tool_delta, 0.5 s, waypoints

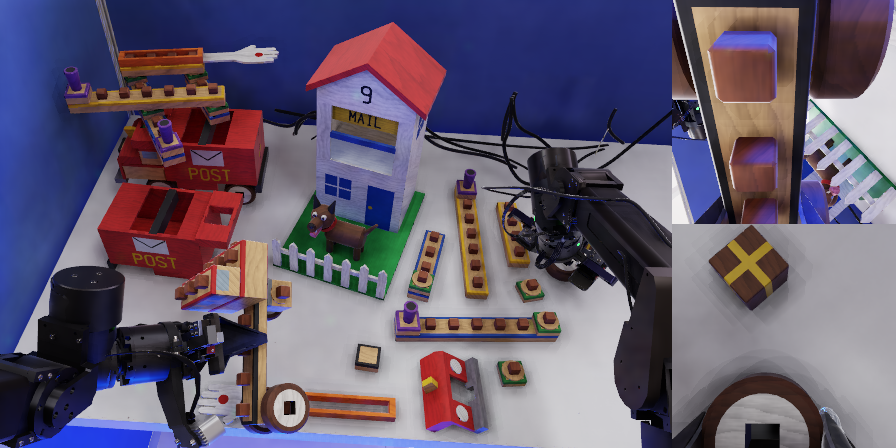R 364 684 561, 39 87 31, 64 -1 -77, 51. L -82 577 353, 84 39 37, -52 79 32, 31. Camera 701, 2 73 68, 100 -3 0

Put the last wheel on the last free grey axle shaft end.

R500498500501499500458 L500500500500500500469
